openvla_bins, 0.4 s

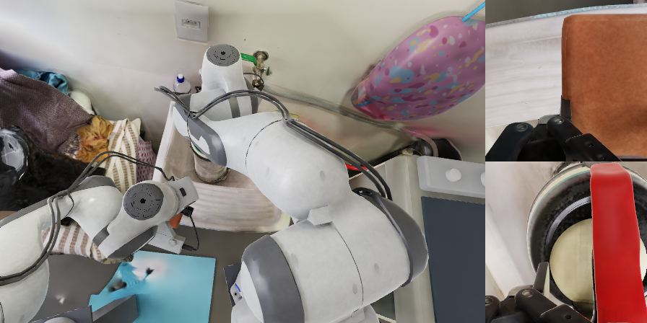R -85 -111 888, -13 32 94, -46 82 -35, 87. L -212 134 843, -9 18 98, -94 -33 -2, 64. Camera 983, 14 -31 -94

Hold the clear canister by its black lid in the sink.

127 129 130 129 128 128 125 128 128 128 128 128 128 70
